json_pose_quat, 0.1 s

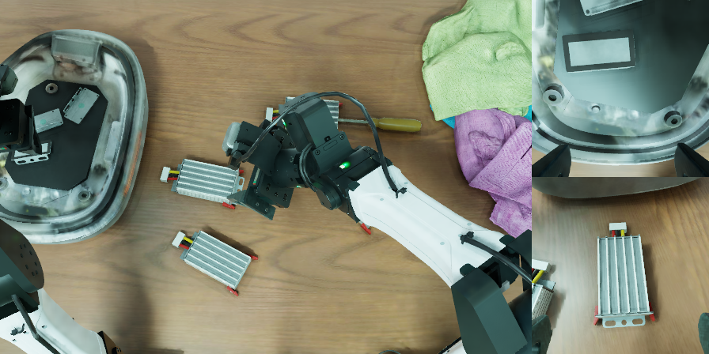R 316 57 120, 21 70 -68, 96 -27 2, 89. L 329 395 177, -1 -7 -100, 14 -99 6, 62. Camera 30 27 906, 33 -1 -94, 0 -100 1
{"right": {"position": [0.316, 0.057, 0.120], "rotation": [0.234, -0.730, -0.555, -0.324], "gripper": 0.089}, "left": {"position": [0.329, 0.395, 0.177], "rotation": [0.032, 0.997, 0.069, -0.006], "gripper": 0.062}}

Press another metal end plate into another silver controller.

{"right": {"position": [0.317, 0.057, 0.117], "rotation": [0.232, -0.731, -0.556, -0.320], "gripper": 0.090}, "left": {"position": [0.341, 0.403, 0.158], "rotation": [0.023, 0.996, 0.083, -0.013], "gripper": 0.076}}
